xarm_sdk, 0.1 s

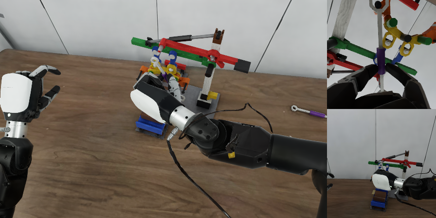R 555 -3 211, 99 -14 -3, 12 89 -45, 11, tips -7 140 175, -4 171 170, -12 129 110, -34 125 105, -51 127 109. L 530 297 173, 68 -45 -58, 61 -9 79, 30, tips 53 130 170, 49 182 163, 41 132 105, 62 128 97, 78 128 96. Camera 170 -50 759, 46 6 -88, 12 -99 -1
right.set_servo_cartesian([554.6, -2.6, 211.0, -94.1, 63.3, -101.9])
right.set_gripper_position(94)
right.move_thumb(-6.8, 140.2, 175.2)
right.move_index(-4.2, 171.3, 170.0)
right.move_middle(-12.2, 129.0, 110.3)
right.move_ring(-34.1, 125.1, 105.0)
right.move_little(-50.8, 126.9, 108.9)
left.set_servo_cartesian([529.7, 297.1, 173.4, 126.5, 12.3, 65.3])
left.set_gripper_position(255)
left.move_thumb(53.3, 130.2, 170.0)
left.move_index(48.9, 182.0, 163.4)
left.move_middle(40.7, 131.8, 105.3)
left.move_ring(62.2, 128.3, 97.1)
left.move_little(77.8, 127.9, 95.8)

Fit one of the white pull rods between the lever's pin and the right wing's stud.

right.set_servo_cartesian([555.6, -2.8, 210.7, -94.0, 62.8, -102.1])
right.set_gripper_position(0)
right.move_thumb(-6.9, 139.8, 175.4)
right.move_index(-4.2, 171.2, 170.0)
left.set_servo_cartesian([529.7, 296.9, 173.5, 126.5, 12.3, 65.3])
left.set_gripper_position(301)
left.move_thumb(53.2, 130.8, 169.9)
left.move_index(48.8, 181.7, 163.4)
